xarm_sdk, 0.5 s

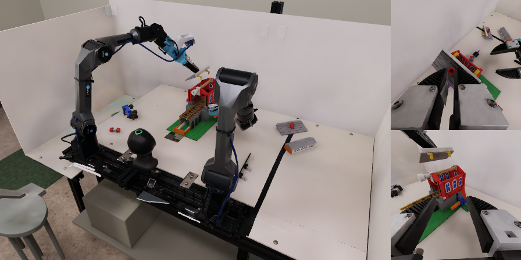R 394 -106 269, 68 69 -26, 71 -70 0, 70. L 473 67 362, 48 -52 -71, -74 -67 -1, 14. Camera -543 -509 840, 71 40 -57, 49 -87 0
right.set_servo_cartesian([393.8, -105.6, 269.2, 179.5, -74.9, 45.8])
right.set_gripper_position(639)
left.set_servo_cartesian([473.3, 66.7, 361.8, -178.8, -45.1, -48.5])
left.set_gripper_position(127)

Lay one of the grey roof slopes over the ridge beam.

right.set_servo_cartesian([393.5, -105.4, 269.0, 179.5, -74.9, 46.0])
right.set_gripper_position(635)
left.set_servo_cartesian([477.3, 66.0, 353.8, -179.5, -45.1, -47.5])
left.set_gripper_position(0)
